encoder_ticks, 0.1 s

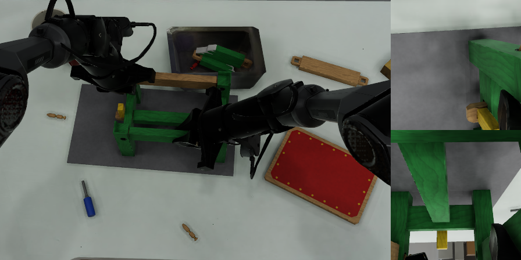R joints 30 143 -77 89 33 46, 343 55 88, 6 69 -72, -100 9 -1, 14. L joints -14 135 -85 -12 34 0, 436 157 98, 16 -21 -97, -12 -97 19, 14. Camera -23 23 955, 40 1 -92, 2 -100 0
2387,3673,1168,3057,2420,2574,14,1887,3588,1079,1913,2440,2050,14

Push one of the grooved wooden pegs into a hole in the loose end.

2389,3674,1176,3057,2423,2572,0,1873,3572,1130,1924,2399,1979,2
